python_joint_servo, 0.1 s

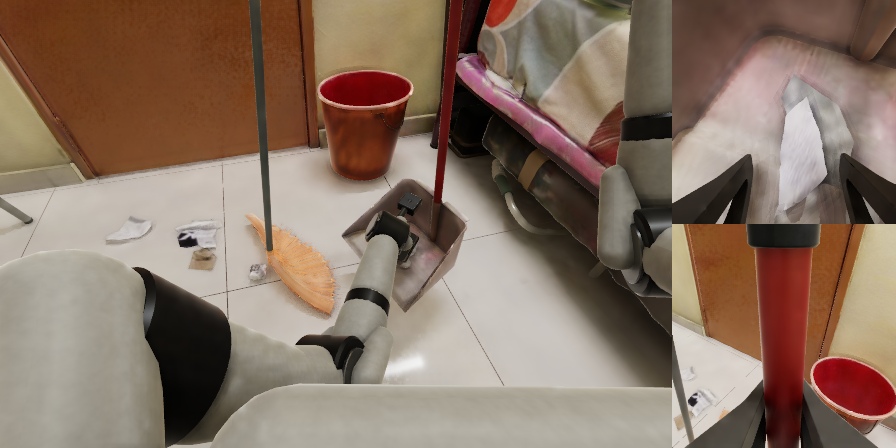R joints -37 16 8 -115 22 59 -39, 660 -102 729, 72 69 -13, 70 -71 8, 18. L joints 4 -28 -13 -74 -50 44 -29, 596 -90 167, 49 -36 -80, -61 -79 -1, 54. Torso joints 67. Base. Camera 64 56 798, 69 1 -73, 1 -100 0
right.servo_j([-0.646, 0.278, 0.142, -2.012, 0.385, 1.035, -0.689])
right.gripper.move(0.018)
left.servo_j([0.070, -0.484, -0.231, -1.289, -0.864, 0.762, -0.514])
left.gripper.move(0.054)
torso.move(0.067)
base.move(0.000, 0.000, 0.000)

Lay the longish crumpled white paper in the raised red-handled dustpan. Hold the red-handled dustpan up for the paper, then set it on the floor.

right.gripper.move(0.000)
left.servo_j([0.094, -0.460, -0.286, -1.386, -0.864, 0.824, -0.536])
left.gripper.move(0.070)
